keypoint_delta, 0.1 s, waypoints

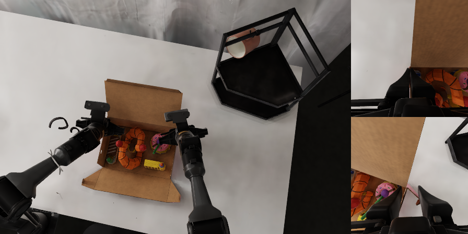R 18 1177 287, -9 91 41, 98 0 21, 40. L -244 1174 322, 9 87 49, 99 0 -17, 5. Camera 1272, 0 96 28, 100 0 0

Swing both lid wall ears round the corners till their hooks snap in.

R491498491525500516518500490 L499500499496500503505500501
